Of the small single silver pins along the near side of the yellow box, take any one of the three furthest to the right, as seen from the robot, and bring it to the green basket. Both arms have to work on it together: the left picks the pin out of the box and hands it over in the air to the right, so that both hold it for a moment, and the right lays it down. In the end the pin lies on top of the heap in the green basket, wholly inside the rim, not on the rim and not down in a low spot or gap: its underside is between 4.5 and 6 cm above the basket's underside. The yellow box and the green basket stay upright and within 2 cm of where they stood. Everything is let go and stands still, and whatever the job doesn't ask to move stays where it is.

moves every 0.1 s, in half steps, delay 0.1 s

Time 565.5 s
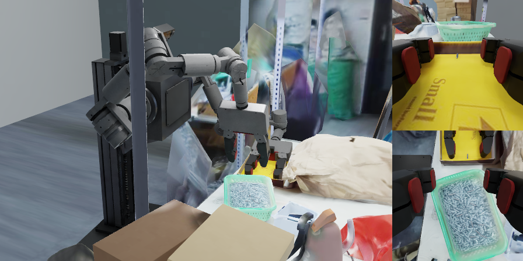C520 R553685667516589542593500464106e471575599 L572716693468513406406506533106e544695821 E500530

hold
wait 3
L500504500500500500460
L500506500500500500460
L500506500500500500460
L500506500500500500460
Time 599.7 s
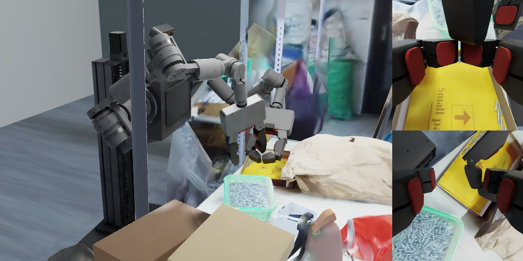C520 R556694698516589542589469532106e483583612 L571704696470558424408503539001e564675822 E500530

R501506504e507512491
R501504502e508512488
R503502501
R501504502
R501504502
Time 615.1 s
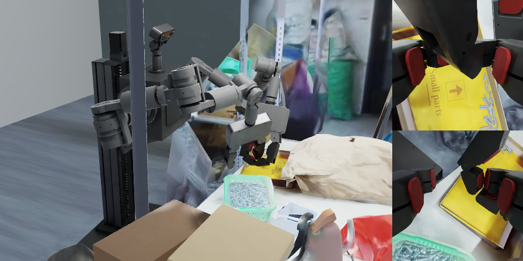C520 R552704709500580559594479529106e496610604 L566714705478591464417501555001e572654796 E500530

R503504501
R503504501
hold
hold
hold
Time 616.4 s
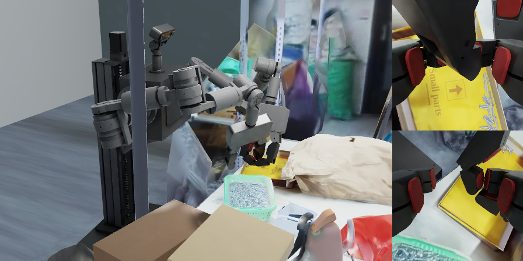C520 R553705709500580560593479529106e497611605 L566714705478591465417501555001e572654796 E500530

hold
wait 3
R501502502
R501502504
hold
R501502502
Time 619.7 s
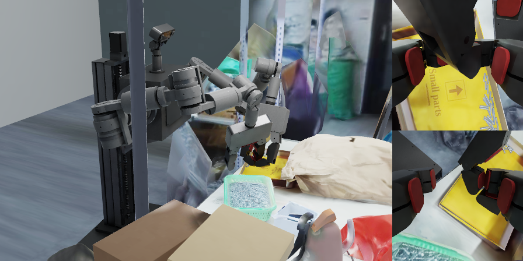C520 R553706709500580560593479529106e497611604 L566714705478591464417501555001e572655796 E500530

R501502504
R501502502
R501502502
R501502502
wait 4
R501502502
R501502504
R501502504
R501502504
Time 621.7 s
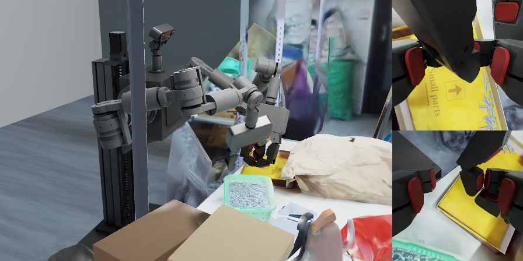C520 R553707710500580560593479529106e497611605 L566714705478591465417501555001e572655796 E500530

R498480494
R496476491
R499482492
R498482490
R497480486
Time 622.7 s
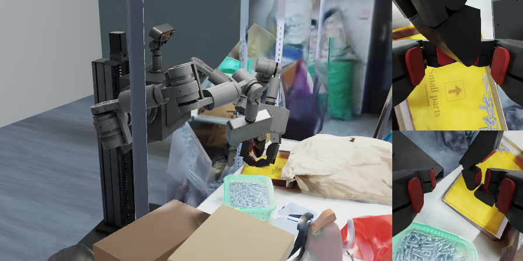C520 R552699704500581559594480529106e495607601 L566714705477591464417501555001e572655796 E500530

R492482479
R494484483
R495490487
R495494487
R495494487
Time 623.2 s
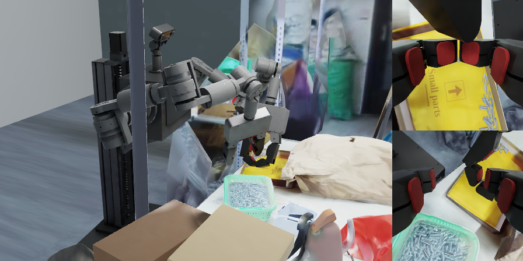C520 R550695699500580559594480528106e492605597 L566714705477591464417501555001e572655796 E500530

R496494489
R496496491
R497496493
R497496493
R498496494
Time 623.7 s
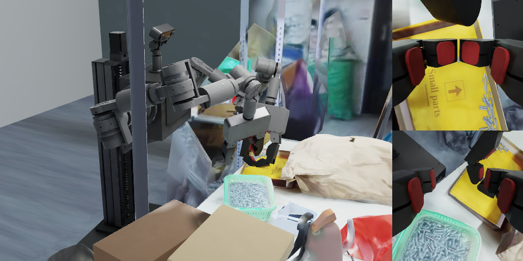C520 R549694697500580559594480528106e491604595 L566714705477591464417501555001e572655796 E500530

R496496495
R496498495
R498498494
R499498496
R499496496
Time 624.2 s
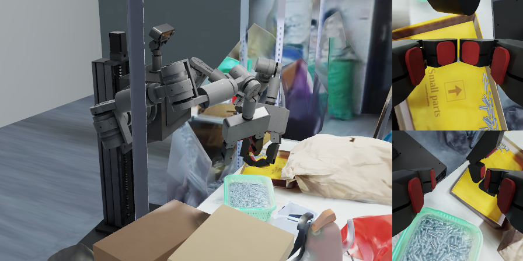C520 R548694695500580559594480528106e490604594 L566714705477591464417501555001e572655796 E500530

R499496496
R499498496
R499498496
R499498496
R499496496
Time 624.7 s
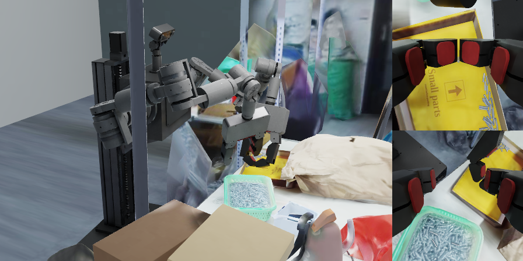C520 R548693694500580559594480528106e490603593 L566714705477591464417501555001e572655796 E500530

R499496496
R499498496
R497498497
hold
hold
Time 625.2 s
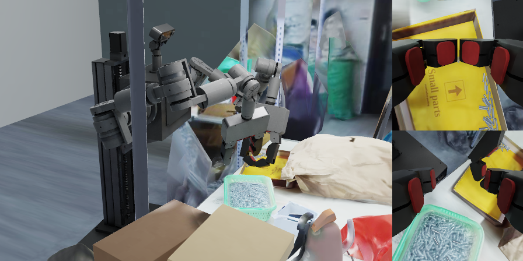C520 R547693693500580559594480528106e489603592 L566714705477591464417501555001e572655797 E500530

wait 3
R502492499504508509500 L503498501498498501499
R504486499507516519500 L503496503495496504499
R503484501507520525500 L501496504489496506499
R501486504507522525500 L502496506488494509499
R500490504507520523500 L504494505488494509499
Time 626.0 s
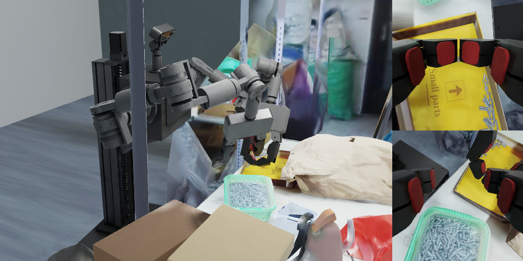C520 R548690693496577563599493515106e490605593 L567713705476588458415501553001e572658801 E500530

R503490503507520523500 L504494505486494509499
R504492505507520525500 L503494507485492510499
R504494505507522525500 L503494507485492512499
R502496506507520523500 L505492507485492512499
R503498507507520523500 L505492507485492510499
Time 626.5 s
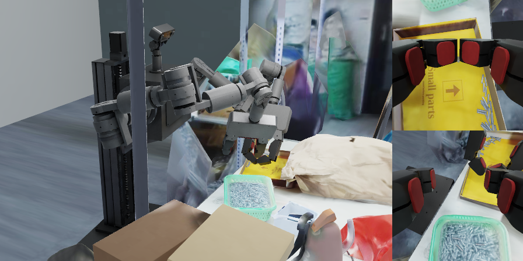C520 R549687694493572569599514496106e493608595 L568711707471579446412500547001e569667811 E500530

R505498507507520525500 L503494507483492511499
R505498507507520525500 L503494507483492511499
R504502509505520524500 L503494507485492510499
R504504511505520524500 L502494506486492509499e475534520
R508506516507522523500 L502494506486494509499e476530516
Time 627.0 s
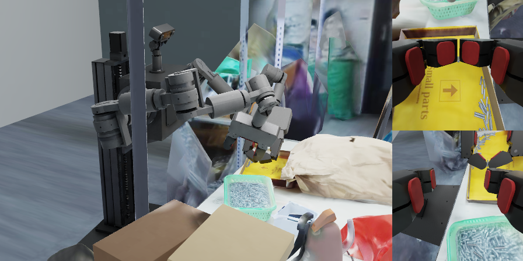C520 R550687696491566575591536480106e494612596 L569709708469567433408498540001e563675820 E500530

R509508518507522523500 L504494505488496509499
R508508516506518521500 L501496504491496505499
R508508516506514517500 L503498501493496505499
R506508515506512515500 L501498502495498504499
R504506509502508510500
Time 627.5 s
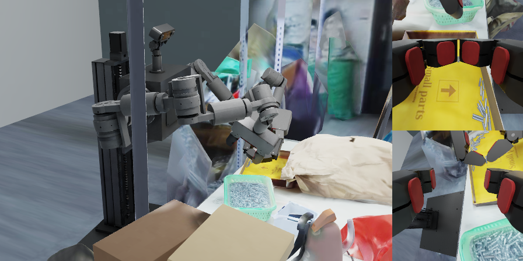C520 R552690700492560579579552469106e495616595 L569708709468560427407496538001e559680823 E500530

R504506509501506508500
R504506511503508507500
R504508511504508509500
R504506509503508507500
R505506507503506507500
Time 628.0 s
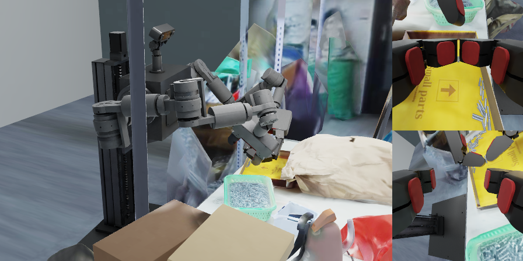C520 R553691703493558581573558464106e496618596 L569708709468560427407496538001e559680823 E500530

R505504507503506507500e504498509
R501504504e500492506
R500504506500502504500
R502502506500502504500
R500502506501504504500
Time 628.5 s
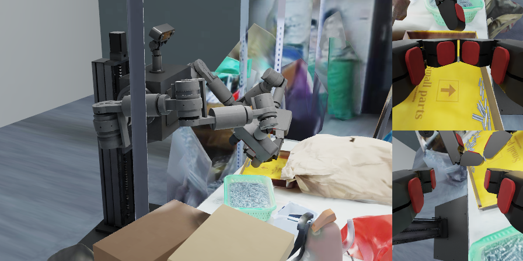C520 R554693704493557582569562463106e496618596 L569708709468560427407496538001e559680823 E500530

R500502506
R502502506501502504500
R503504503
R501504504501504504500
R501502504
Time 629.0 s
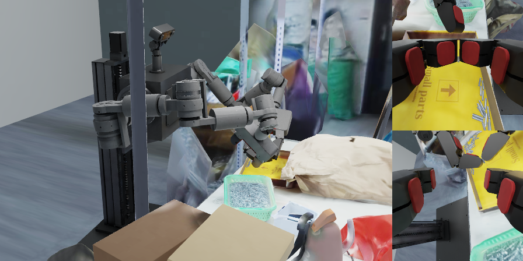C520 R555693705493556582566564462106e496619597 L569708709468560427407496538001e559680823 E500530

R501502504501502504500
R501502504
R500504504501504502500e499490503
R501504504501504504500e498488501
R501502504
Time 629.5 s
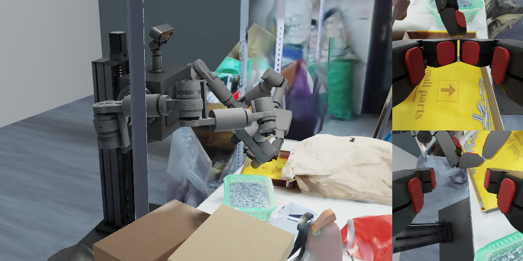C520 R554695705494555583563567460106e496619597 L569708709468560427407496538001e559680823 E500530

R501502504501502502500
R501502504499502503500
hold
hold
hold
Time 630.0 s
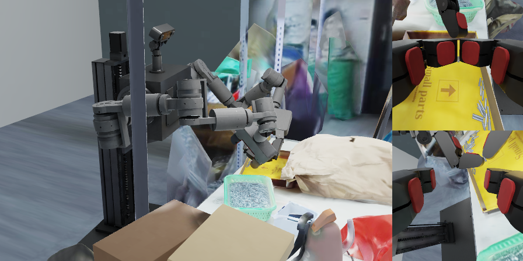C520 R555694707494555583562568460106e497618598 L569708709468560427407496538001e559680823 E500530

hold
R502502506
R504504511
R505506513
R504504511
R502504510
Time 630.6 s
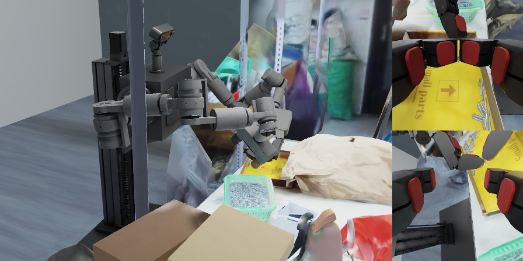C520 R556695708494555583562567460106e497619599 L569708709468560427407496538001e559680823 E500530

R500502506
R500504506
R503504507
R503502507
R502502506
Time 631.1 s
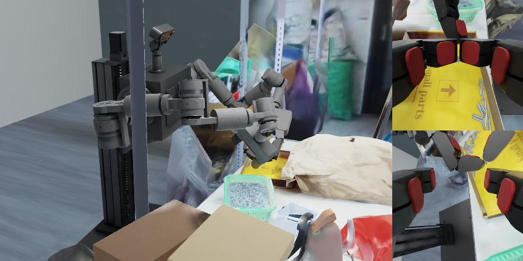C520 R556696710494555583562567460106e498620601 L569708709468560427407496538001e559680823 E500530

R502504506
R502504506
R500502506
R500502504e500492506
R501502504
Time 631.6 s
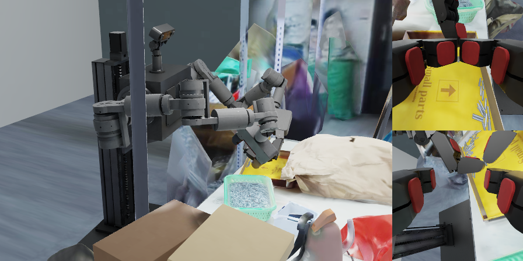C520 R556697712494555583561568460106e498620603 L569708709468560427407496538001e559680823 E500530

R501502504
R500502504
R500502504
R502502506
R502502506
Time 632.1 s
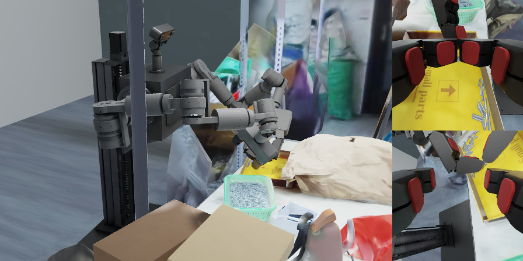C520 R557697713494555583561568459106e499620604 L569708709468560427407496538001e559680823 E500530

R500502504
R500502504
hold
hold
hold
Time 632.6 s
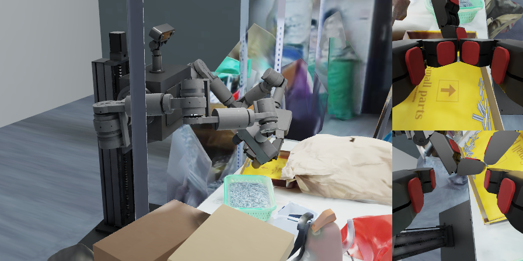C520 R557697713494555583562568460106e499620605 L569708709468560427407496538001e559680823 E500530

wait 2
R501500502
R501500504
R501500504
R500500504
R500498504
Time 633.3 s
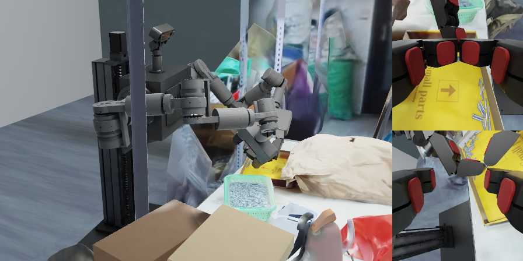C520 R558697714494555583562568459106e499620605 L569708709468560427407496538001e559680823 E500530

R501498504
R501500504
R500500506
R500500506
R501498502
R501498502
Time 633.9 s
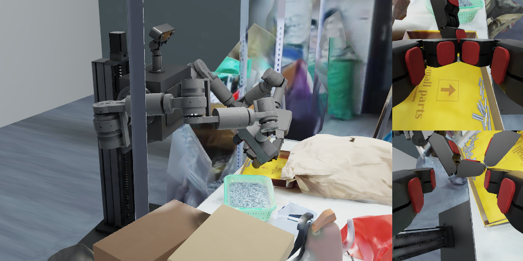C520 R558698715494556583561567459106e499620606 L570708710468560427407496538001e559680823 E500530

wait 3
R499498503
R498496505
R498496505
R499498503
hold
hold
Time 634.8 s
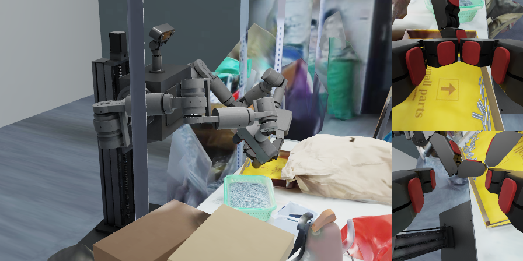C520 R557698715494556583561568459106e499620606 L570708710468560427407496538001e559680824 E500530

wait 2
R499500503
R500502504
R501502502
R501504502
R500504504
R499502503
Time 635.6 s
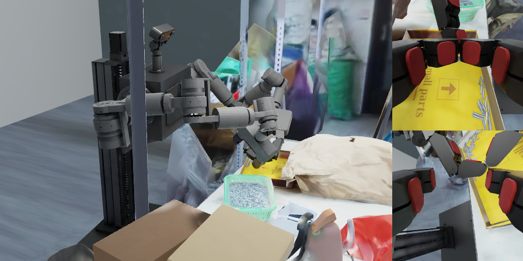C520 R558698716494556583561568459106e500620607 L570708710468560427407496537001e559680824 E500530

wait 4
R501502502
R501504504
R501504504
R500502504
R500502504
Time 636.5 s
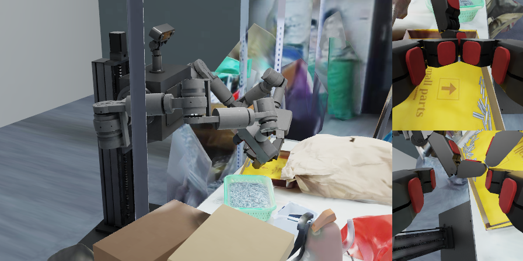C520 R558699717494556583561568459106e500620607 L570708710468560427407496537001e559680824 E500530

R501504502
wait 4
R501500502
R500502504
hold
R500502504
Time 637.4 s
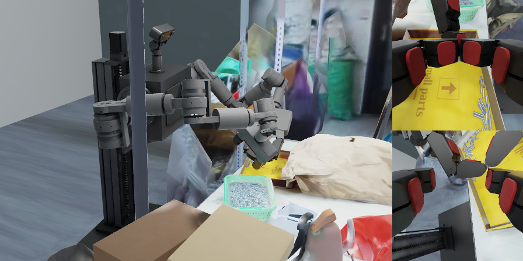C520 R558699717494556583561567459106e500621608 L570709710468560427407496537001e559680824 E500530

R500502504
hold
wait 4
R501500502
R501502504
R500502504
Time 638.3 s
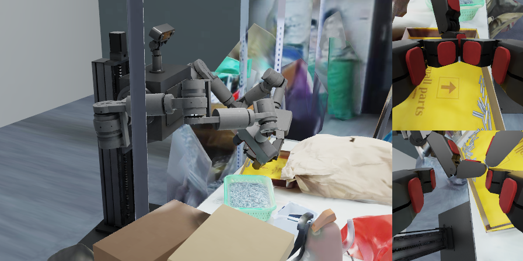C520 R558700717494556583561567458106e500621608 L570709711468561427407496537001e559680824 E500530

R500504504
R501502504
hold
L499498498
L499496496
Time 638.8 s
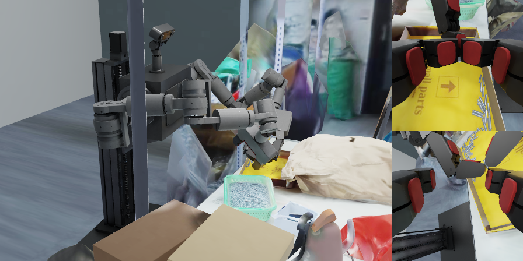C520 R558700718494556583561568458106e500621608 L570710711468561427407496537001e559681824 E500530

L499496498
hold
hold
hold
L497498497
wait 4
R499500503
R500502504
R501504504
R501504504
R500504504 L499496498
R500502504 L499496498
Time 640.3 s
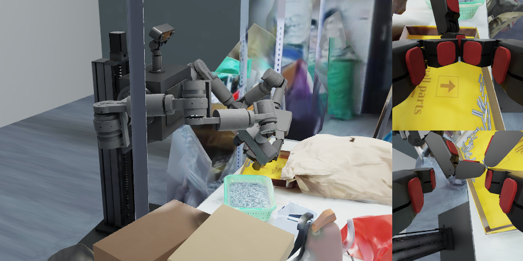C520 R558701718494556583561568458106e500622609 L570710711468561428407495537001e559681824 E500530

L499496496
L499498496
L499496496
L500496496
L501496497
L499496498
L499496496
L499496496
L499496498
L499496498
L499498496
L499496496
L499496496
R500494494 L499496498
R499490485 L499496498
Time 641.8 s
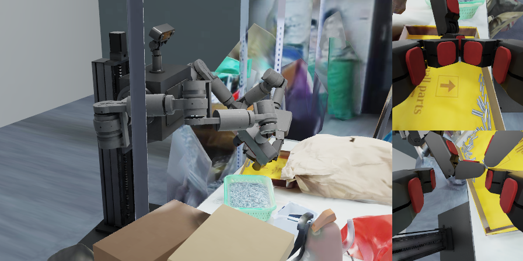C520 R558701718494556583561568459106e500622609 L570710711468561428407495537001e559681824 E500530

R499492487 L499496496
R500496489
R498498490
R499498492
R499498492
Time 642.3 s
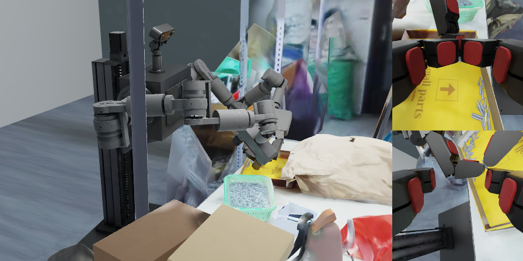C520 R558700717494555583562568459106e500622607 L569708710468560427407496537001e559681824 E500530

R499500492
R500500496
R500500496
R500500494
R498500494
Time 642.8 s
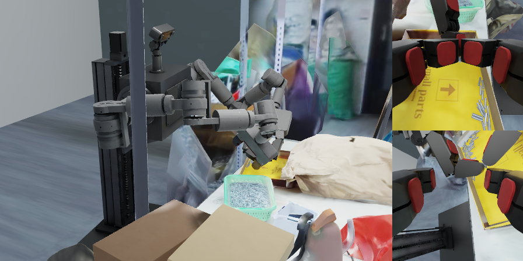C520 R558699716494555583562568460106e500621606 L569708710468560427407496537001e559681824 E500530

R500500494
R500500494
R500500494
R498502494
R500500494
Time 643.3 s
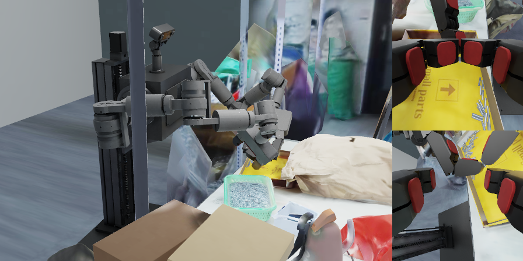C520 R558699714494555583562568460106e499621606 L569708710468560427407496537001e559681824 E500530

R500500494
R500500494
R498500494
R499500496
hold
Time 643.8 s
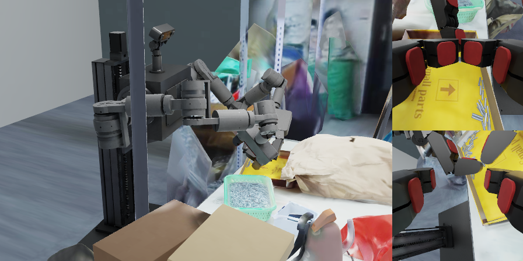C520 R557699713494555583562568460106e499621605 L569708710468560427407496537001e559681824 E500530

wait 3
R499502496
R499504496
R499504496
R499504496
R498504494
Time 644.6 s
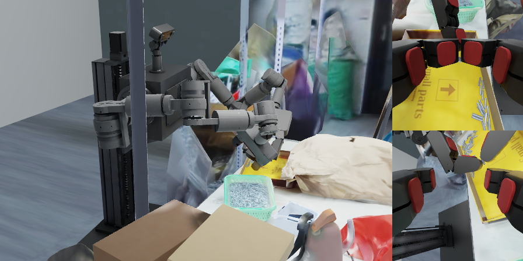C520 R557699712494555583562568460106e499621604 L569708710468560427407496537001e559681824 E500530

R499502496
R500502496
L500500500498500501514
L500500500498500501506
hold
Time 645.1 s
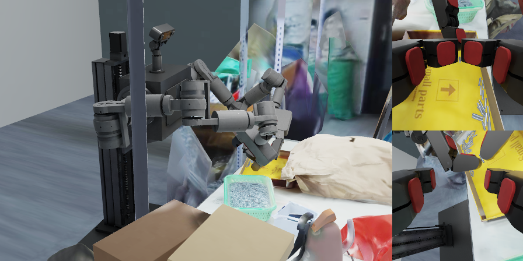C520 R556699712494555583562568460106e499621603 L570708710468560426407496538004e559681824 E500530

hold
hold
hold
hold
hold
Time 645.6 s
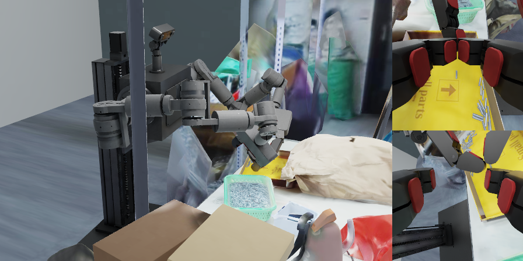C520 R556700712494556583562567459106e498619603 L570708710468559426407496538002e559680824 E500530

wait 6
R495494491496498495500 L503498503501500497496
R491486482492496490500 L504496505
R492482478489494489500 L504496505503502497500
R492482478488494490500 L504496505
R493488488493496492500 L504496505
R496490484493498492500 L502496506501502497499
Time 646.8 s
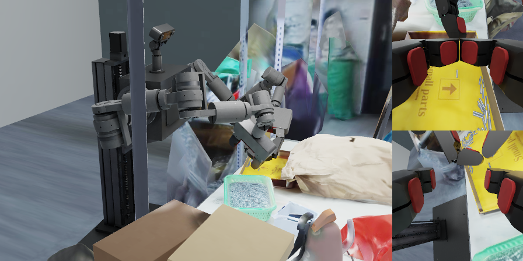C520 R554695708495562578569559458106e496612600 L570707711468561427408497538002e560679824 E500530

R496488478490496491500 L502496506
R495484474489494489500 L504496505500502496499
R493484477489494489500 L504496505
R495488481491496493500e484460504 L501496504501500497499
R497490480491498493500e485462506 L502496506503502497499
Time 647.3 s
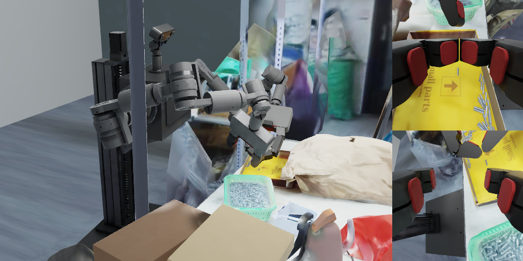C520 R552693702497569572575550456106e492603598 L571706712469562428408499539002e561678824 E500530

R494490479490496491500 L504496505
R493488475492494490500 L504496505
R495488474492494490500 L504496505501502497499
R496492474490496491500 L504496505
R496492474490496491500 L503496503503500497499
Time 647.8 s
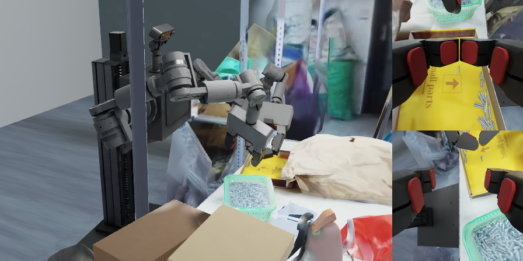C520 R551691696500575567580540456106e488595598 L572705713469564429409501541002e562676824 E500530

R496492474491496493500 L502496506
R498490473491496493500e481470505 L502496506501502497499
R498490473492496490500e481468505 L504496505
R499492470492496490500 L503496503501502497499
R499494479493496494500 L501498504
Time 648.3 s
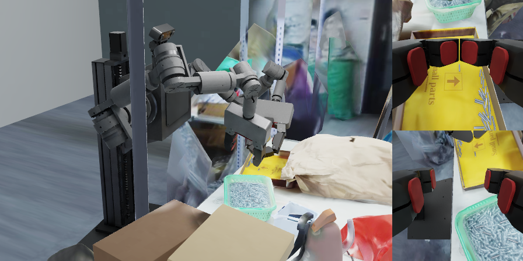C520 R550689689503579561585530456106e483588598 L573704714470565431409502542002e563674824 E500530

R500494478493496494500
R501494474493496492500
R500494472493496492500
R500492472491496493500
R500492472491496493500
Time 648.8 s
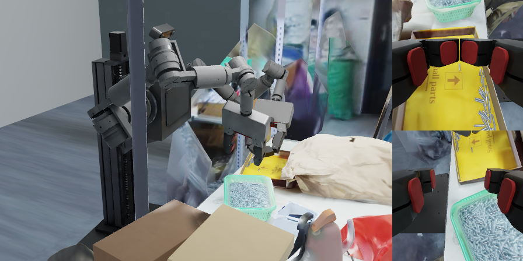C520 R550687683506582556588523457106e480584598 L573704715470566431409502542002e564674824 E500530

R502494476493498494500
R502496476493498494500
R503496473493496494500
R502494471493496494500
R501496474493498494500
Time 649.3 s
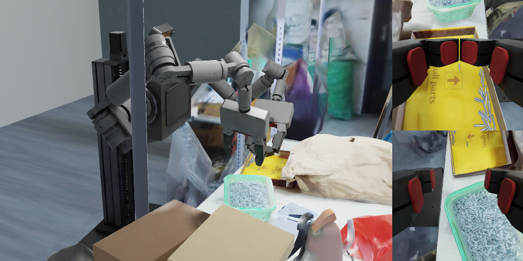C520 R551686676510586551590514459106e476581597 L573704715470566431409502542002e564674824 E500530

R502496476495498493500
R502496478496498495500
R502496482497498497500
R501498487497498497500
R501498487497498497500
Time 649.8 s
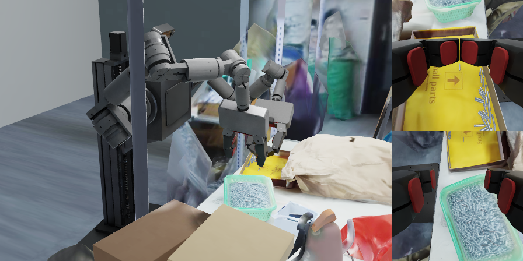C520 R551685671512587548591509460106e473579596 L573704715470566431409502542002e564674824 E500530

R503498484497498497500
R501498487497498497500
R502498489
R500498489497500497500
R500500489
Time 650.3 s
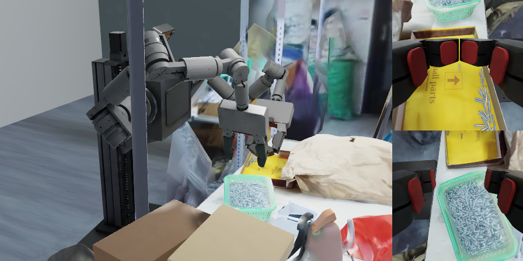C520 R551685668513588546592506462106e472578595 L573704715470566431409502542002e564674824 E500530

R501498491497498499500
R501498491
R502500493499500498500
R500500494
R500498496499500498500
